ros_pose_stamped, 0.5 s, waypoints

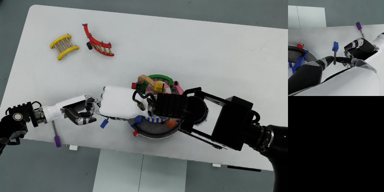R 300 122 147, -25 38 -89, 13 93 36, 2, tips -25 141 198, -32 164 212, -39 127 163, -60 130 156, -82 134 150. L 314 169 88, -29 -93 21, 86 -35 -36, 31, tips 28 114 189, 30 180 200, 37 127 148, 58 132 142, 80 136 135. Camera 184 -1 773, 29 4 -96, 9 -100 -1
right_pose: {position: {x: 0.3001, y: 0.1217, z: 0.1470}, orientation: {x: -0.042, y: -0.972, z: -0.189, w: 0.135}}
right_gripper: {position: 0.0021}
right_thumb: {thumb_x: -0.0248, thumb_y: 0.1409, thumb_z: 0.1975}
right_index: {index_x: -0.0323, index_y: 0.1637, index_z: 0.2124}
right_middle: {middle_x: -0.0390, middle_y: 0.1274, middle_z: 0.1632}
right_ring: {ring_x: -0.0603, ring_y: 0.1303, ring_z: 0.1561}
right_little: {little_x: -0.0816, little_y: 0.1338, little_z: 0.1504}
left_pose: {position: {x: 0.3138, y: 0.1692, z: 0.0885}, orientation: {x: 0.427, y: 0.461, z: -0.702, w: 0.335}}
left_gripper: {position: 0.0306}
left_thumb: {thumb_x: 0.0281, thumb_y: 0.1135, thumb_z: 0.1893}
left_index: {index_x: 0.0301, index_y: 0.1801, index_z: 0.1999}
left_middle: {middle_x: 0.0369, middle_y: 0.1270, middle_z: 0.1482}
left_ring: {ring_x: 0.0584, ring_y: 0.1320, ring_z: 0.1415}
left_little: {little_x: 0.0796, little_y: 0.1360, little_z: 0.1349}

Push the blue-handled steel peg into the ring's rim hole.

right_pose: {position: {x: 0.3002, y: 0.1216, z: 0.1470}, orientation: {x: -0.042, y: -0.972, z: -0.188, w: 0.136}}
right_gripper: {position: 0.0000}
right_thumb: {thumb_x: -0.0249, thumb_y: 0.1401, thumb_z: 0.1980}
right_middle: {middle_x: -0.0389, middle_y: 0.1274, middle_z: 0.1630}
right_little: {little_x: -0.0816, little_y: 0.1338, little_z: 0.1503}
left_pose: {position: {x: 0.2919, y: 0.1660, z: 0.0848}, orientation: {x: 0.414, y: 0.460, z: -0.715, w: 0.327}}
left_gripper: {position: 0.0350}
left_index: {index_x: 0.0301, index_y: 0.1795, index_z: 0.1999}
left_middle: {middle_x: 0.0369, middle_y: 0.1270, middle_z: 0.1481}
